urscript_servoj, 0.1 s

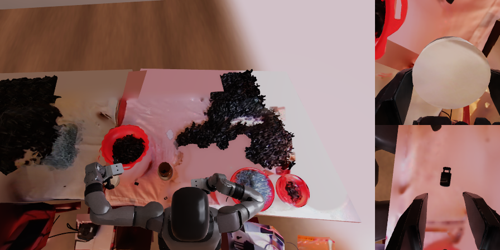R joints -39 -49 48 -40 15 63 51, 168 -38 58, -7 49 -87, 99 11 -2, 35. L joints -69 112 -84 17 -32 -8 -74, 185 368 141, 4 -14 -99, -94 -34 1, 69. Camera -115 14 1175, 51 1 -86, 3 -100 1
servoj([-0.6886, -0.8475, 0.8305, -0.7036, 0.2564, 1.0993, 0.8823]) # right
rq_move(144) # right
servoj([-1.2067, 1.9596, -1.4633, 0.3002, -0.5605, -0.1458, -1.2919]) # left
rq_move(40) # left

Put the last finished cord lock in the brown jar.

servoj([-0.6875, -0.8427, 0.8356, -0.7009, 0.2527, 1.0946, 0.8772]) # right
rq_move(141) # right
rq_move(167) # left
